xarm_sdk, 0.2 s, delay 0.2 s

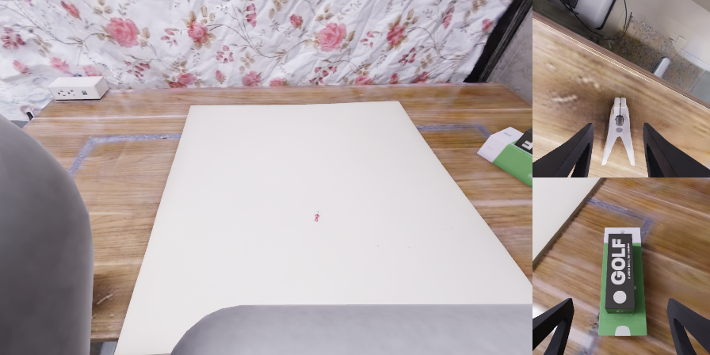R 401 -574 186, 71 35 -62, 44 -90 0, 75. L 200 361 37, -1 -2 -100, -49 87 -1, 40. Base. Camera 65 59 425, 69 0 -72, 0 -100 0
right.set_servo_cartesian([400.8, -574.0, 185.6, 180.0, -51.8, 26.3])
right.set_gripper_position(706)
left.set_servo_cartesian([199.9, 361.4, 37.3, -179.3, -1.2, -150.5])
left.set_gripper_position(376)
base.move(0.0, 0.0, 0.0)

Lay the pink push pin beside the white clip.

right.set_servo_cartesian([400.7, -574.3, 185.6, 179.9, -51.9, 26.3])
right.set_gripper_position(718)
left.set_servo_cartesian([228.0, 298.7, 82.0, -180.0, -0.3, -157.6])
left.set_gripper_position(288)
